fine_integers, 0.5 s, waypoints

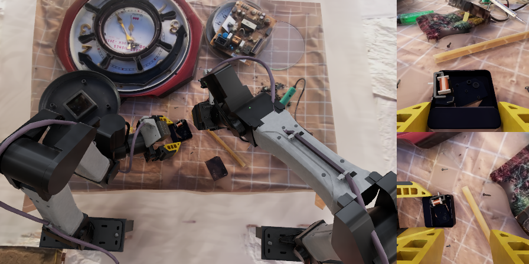R 303 -22 103, 27 36 -89, 32 -91 -26, 38. L 271 71 14, 39 -84 -38, -90 -43 1, 56. Camera 61 -11 814, 26 1 -96, 5 -100 0
30318,-2234,10289,-27475,-4017,-4736,3779,27085,7143,1408,18678,-11754,12361,5611

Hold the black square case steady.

30374,-2173,10797,-27299,-4041,-4803,3768,27080,7147,1413,18697,-11748,12379,5511
